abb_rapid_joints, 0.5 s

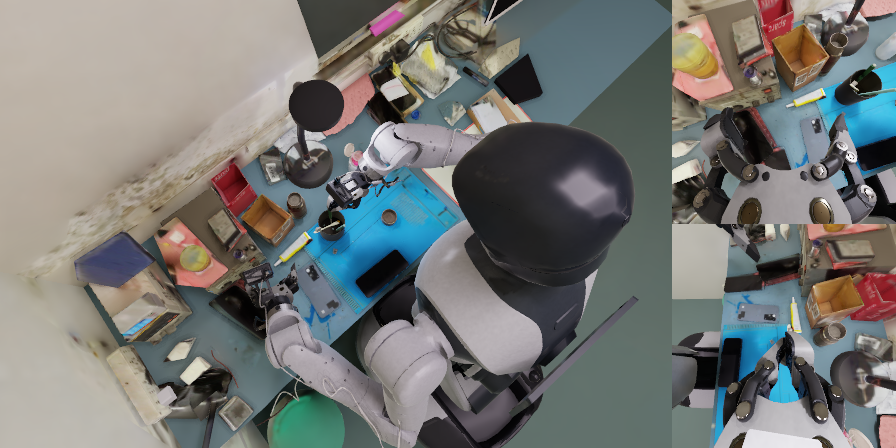R joints -35 -69 35 -96 -29 -31 57, 384 114 238, 0 81 -58, 100 0 -1, 0. L joints 109 -80 -123 -133 51 -31 -61, 352 353 209, 78 -21 -60, -26 -96 -1, 121. Camera 113 308 1296, 21 -16 -96, -62 -78 -1
T_ROB_R: MoveAbsJ [-34.9,-69.0,34.6,-95.9,-29.4,-31.4,56.9], vmax, fine, tool0;
T_ROB_R: g_MoveTo 0.0;
T_ROB_L: MoveAbsJ [108.8,-79.8,-123.4,-132.5,51.1,-30.5,-61.2], vmax, fine, tool0;
T_ROB_L: g_MoveTo 120.6;

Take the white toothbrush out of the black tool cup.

T_ROB_R: MoveAbsJ [-29.4,-79.0,28.6,-80.3,-29.0,-35.0,62.5], vmax, fine, tool0;
T_ROB_R: g_MoveTo 44.2;
